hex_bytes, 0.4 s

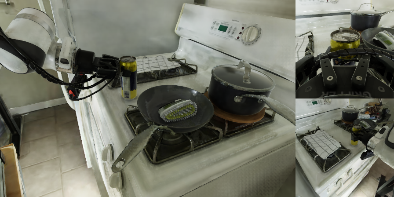R -59 240 561, 98 20 8, 8 2 -100, 58. Camera 351, 2 53 85, 100 -3 0

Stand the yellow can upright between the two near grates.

7F37FC7F78017E680B000
